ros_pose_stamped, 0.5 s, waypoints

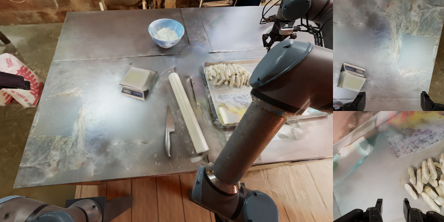R 677 -639 222, -15 -25 -96, 37 88 -29, 37. L 367 369 420, 46 -1 -89, 1 100 -1, 87. Camera 98 -13 756, 45 -7 -89, -8 -100 3
right_pose: {position: {x: 0.6769, y: -0.6393, z: 0.2223}, orientation: {x: -0.200, y: -0.968, z: 0.141, w: 0.050}}
right_gripper: {position: 0.0368}
left_pose: {position: {x: 0.3666, y: 0.3686, z: 0.4200}, orientation: {x: 0.004, y: 0.972, z: -0.006, w: 0.236}}
left_gripper: {position: 0.0872}

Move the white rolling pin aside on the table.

right_pose: {position: {x: 0.6770, y: -0.8028, z: 0.1246}, orientation: {x: -0.129, y: -0.986, z: -0.092, w: -0.043}}
right_gripper: {position: 0.0362}
